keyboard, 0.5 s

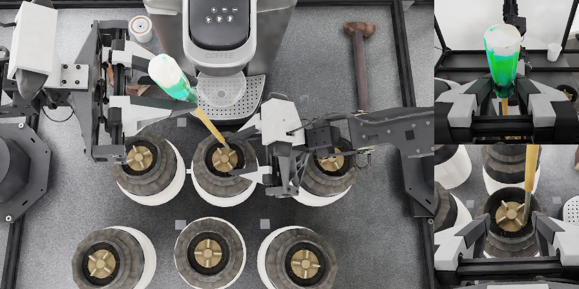R 16 642 160, -82 57 -2, -1 1 100, 50. L -42 405 173, 98 18 3, 3 1 -100, 23. Camera 805, -2 96 27, 100 2 0

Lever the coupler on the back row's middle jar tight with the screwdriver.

L> d5 s7 e1 x23
